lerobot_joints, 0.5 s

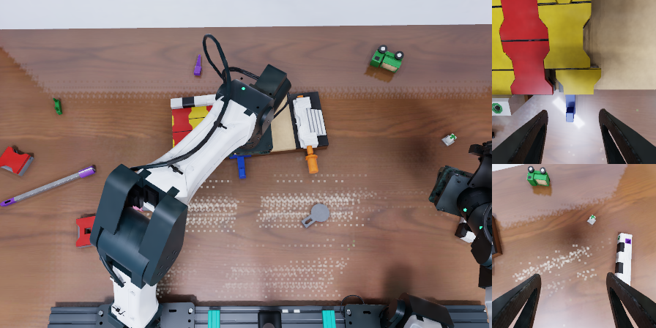R joints -18 49 45 -42 -1 -1, 249 -335 202, 67 -22 -71, -31 -95 0, 62. L joints -34 117 94 -61 -8 -37, 363 52 92, 18 8 -98, 10 -99 -6, 51. Camera 54 30 794, 35 2 -93, 0 -100 -2
{"right_j1.pos": -18.0, "right_j2.pos": 48.7, "right_j3.pos": 45.2, "right_j4.pos": -42.3, "right_j5.pos": -0.7, "right_j6.pos": -0.5, "right_grip.pos": 69, "left_j1.pos": -33.6, "left_j2.pos": 117.3, "left_j3.pos": 94.4, "left_j4.pos": -61.4, "left_j5.pos": -7.9, "left_j6.pos": -36.9, "left_grip.pos": 56}

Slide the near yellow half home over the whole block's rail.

{"right_j1.pos": -18.1, "right_j2.pos": 47.6, "right_j3.pos": 44.6, "right_j4.pos": -41.7, "right_j5.pos": 0.1, "right_j6.pos": 0.2, "right_grip.pos": 68, "left_j1.pos": -34.7, "left_j2.pos": 142.2, "left_j3.pos": 138.9, "left_j4.pos": -87.0, "left_j5.pos": 0.9, "left_j6.pos": -38.5, "left_grip.pos": 56}
